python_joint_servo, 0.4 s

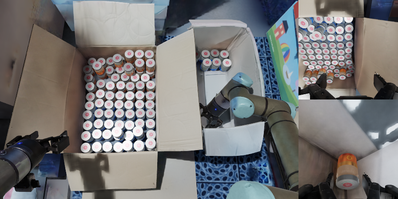R joints 78 -67 101 -89 -72 -156, 462 -184 83, -48 41 -78, -66 -75 0, 56. L joints 73 -127 111 -102 -83 -15, 372 367 441, 48 -1 -88, -1 100 -1, 88. Camera 309 57 1073, 27 1 -96, 2 -100 -1
right.servo_j([1.361, -1.170, 1.755, -1.547, -1.258, -2.723])
right.gripper.move(0.056)
left.servo_j([1.270, -2.209, 1.929, -1.787, -1.440, -0.264])
left.gripper.move(0.088)

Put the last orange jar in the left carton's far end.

right.servo_j([1.365, -1.169, 1.770, -1.564, -1.255, -2.718])
